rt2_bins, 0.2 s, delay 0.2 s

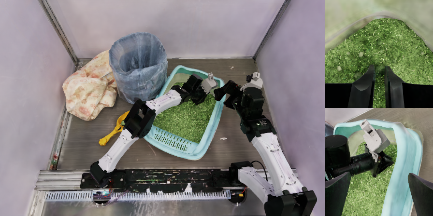R 320 -250 249, 93 9 -36, -9 -89 -44, 87. L 424 -198 35, 32 -71 -63, -91 -42 0, 13. Camera -154 28 978, 49 0 -87, -1 -100 0

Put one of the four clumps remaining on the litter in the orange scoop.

0 128 128 128 128 128 128 0 124 142 144 125 123 132 236
